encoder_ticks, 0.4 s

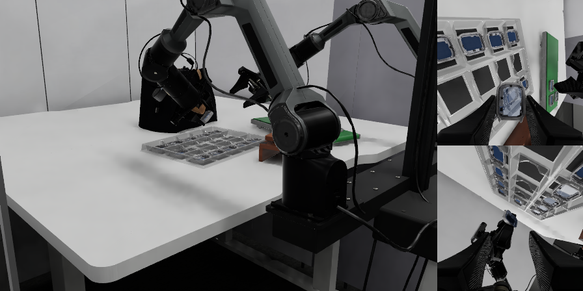R joints 15 127 -88 78 55 27, 442 -9 131, 15 88 -46, -84 -13 -53, 49. L joints -2 125 -87 -59 60 38, 445 121 97, 11 -76 -65, -18 -65 73, 37. Camera -343 810 302, 70 -66 -27, -68 -73 0
2220,3496,1050,2939,2674,2352,49,2024,3473,1053,1381,2732,2482,37

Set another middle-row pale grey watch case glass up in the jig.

2242,3546,1025,3044,2677,2317,50,2027,3453,1121,1208,2748,2122,31
